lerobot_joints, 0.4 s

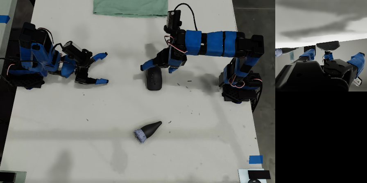R joints 8 5 3 80 13, 17 -97 63, 0 4 -100, 10 -99 -4, 78. L joints 2 23 76 -77 85, -2 91 27, -4 -93 -36, 99 -9 13, 77. Camera -276 -16 657, 34 0 -94, 7 -100 3
{"right_j1.pos": 8.3, "right_j2.pos": 4.8, "right_j3.pos": 3.2, "right_j4.pos": 80.0, "right_j5.pos": 13.5, "right_grip.pos": 69, "left_j1.pos": 2.0, "left_j2.pos": 22.5, "left_j3.pos": 76.4, "left_j4.pos": -76.7, "left_j5.pos": 84.7, "left_grip.pos": 68}

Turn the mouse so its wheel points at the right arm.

{"right_j1.pos": 7.7, "right_j2.pos": 12.8, "right_j3.pos": -6.7, "right_j4.pos": 84.0, "right_j5.pos": 11.4, "right_grip.pos": 66, "left_j1.pos": 3.0, "left_j2.pos": 32.0, "left_j3.pos": 72.5, "left_j4.pos": -83.2, "left_j5.pos": 91.3, "left_grip.pos": 67}
